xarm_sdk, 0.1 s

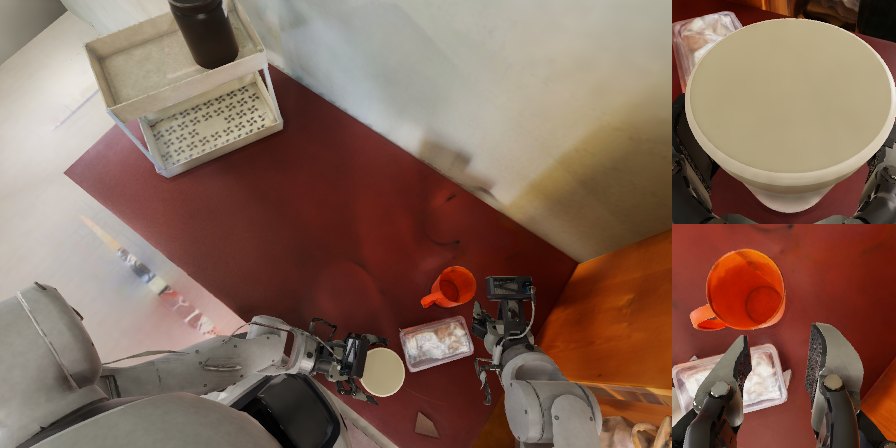R 514 -68 181, 43 51 -75, 76 -64 0, 40. L 286 -30 86, 59 -77 -25, -79 -61 0, 108. Camera 232 51 966, 20 24 -95, 76 -65 0
right.set_servo_cartesian([514.0, -68.0, 181.3, -179.8, -41.8, 49.7])
right.set_gripper_position(279)
left.set_servo_cartesian([286.3, -29.9, 85.7, -179.9, -75.8, -52.3])
left.set_gripper_position(758)

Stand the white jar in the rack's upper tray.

right.set_servo_cartesian([513.9, -67.9, 181.3, -179.8, -41.9, 49.8])
left.set_servo_cartesian([286.6, -30.1, 85.5, -179.7, -75.6, -52.5])
left.set_gripper_position(470)
